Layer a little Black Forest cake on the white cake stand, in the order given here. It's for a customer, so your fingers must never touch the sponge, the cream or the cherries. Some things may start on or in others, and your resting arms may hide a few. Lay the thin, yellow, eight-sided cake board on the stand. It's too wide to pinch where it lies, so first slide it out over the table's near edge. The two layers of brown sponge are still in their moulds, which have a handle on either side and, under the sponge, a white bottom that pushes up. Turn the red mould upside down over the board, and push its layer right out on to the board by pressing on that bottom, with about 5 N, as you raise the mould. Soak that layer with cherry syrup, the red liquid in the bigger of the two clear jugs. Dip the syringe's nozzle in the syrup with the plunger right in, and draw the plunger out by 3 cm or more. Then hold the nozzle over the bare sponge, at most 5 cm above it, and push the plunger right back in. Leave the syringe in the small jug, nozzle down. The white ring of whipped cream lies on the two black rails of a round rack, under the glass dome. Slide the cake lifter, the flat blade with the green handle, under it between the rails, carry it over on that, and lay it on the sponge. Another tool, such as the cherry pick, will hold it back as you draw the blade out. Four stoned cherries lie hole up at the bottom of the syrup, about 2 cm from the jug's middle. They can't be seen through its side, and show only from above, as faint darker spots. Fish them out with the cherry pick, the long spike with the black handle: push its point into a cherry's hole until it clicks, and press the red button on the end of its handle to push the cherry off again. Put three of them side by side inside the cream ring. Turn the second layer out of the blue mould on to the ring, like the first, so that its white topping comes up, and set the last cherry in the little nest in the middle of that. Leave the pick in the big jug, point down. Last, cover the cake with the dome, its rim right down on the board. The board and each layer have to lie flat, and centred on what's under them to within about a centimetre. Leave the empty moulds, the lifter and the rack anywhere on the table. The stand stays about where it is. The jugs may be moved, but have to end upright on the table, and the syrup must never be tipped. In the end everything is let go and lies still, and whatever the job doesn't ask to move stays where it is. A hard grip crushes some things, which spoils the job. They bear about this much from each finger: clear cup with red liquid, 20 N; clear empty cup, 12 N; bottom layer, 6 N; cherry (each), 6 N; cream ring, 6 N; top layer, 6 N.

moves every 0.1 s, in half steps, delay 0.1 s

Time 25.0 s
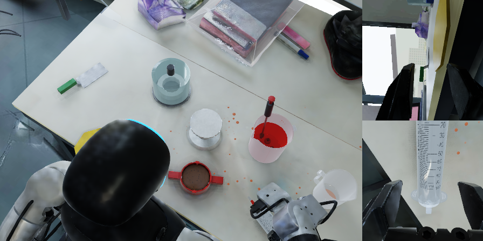C563 R559717289501600500583499556058e553652250 L435728330547496588503600503031e416686271

L510520485495500503500
L508510482494502501500
L509506483495502498500
L507506484
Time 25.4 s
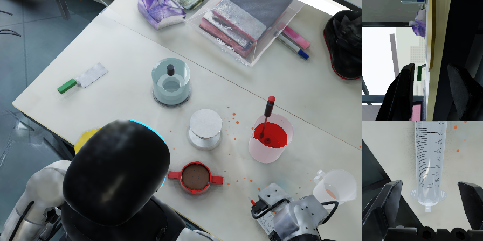C563 R560717288501600500583499556058e553652250 L435730331545497589500600503031e418689272

L508506486
L507504487
L504502491
L502500495
